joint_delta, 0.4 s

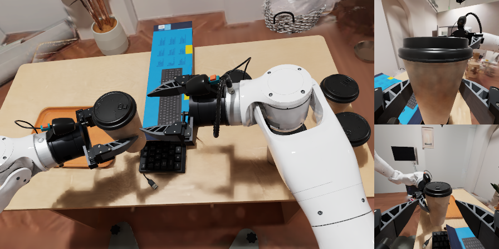R joints -61 -45 66 -92 42 15 71, 420 -62 283, 3 99 -17, 100 -3 0, 82. L joints 81 -47 -63 -111 -39 13 -29, 430 6 225, 46 -88 -14, -89 -46 0, 75. Camera 138 -210 703, 51 15 -84, 7 -99 -13

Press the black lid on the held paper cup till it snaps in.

R503536530398508617409444 L578491478430525513649490
